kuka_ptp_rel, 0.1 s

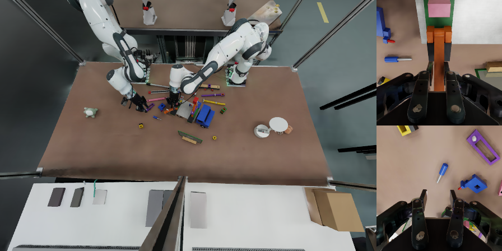R joints 16 -6 6 -151 44 159 75, 444 -325 158, 18 34 -92, -98 5 -18, 43. L joints -34 39 -29 -94 52 142 110, 423 -111 140, 38 -16 -91, 41 91 1, 16. Camera 877 25 1053, -31 0 -95, -2 100 0

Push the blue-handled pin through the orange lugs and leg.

R: PTP_REL {A1 0.17, A2 2.14, A3 -0.09, A4 0.83, A5 6.63, A6 0.17, A7 -3.16}
L: GRIP(0.0)
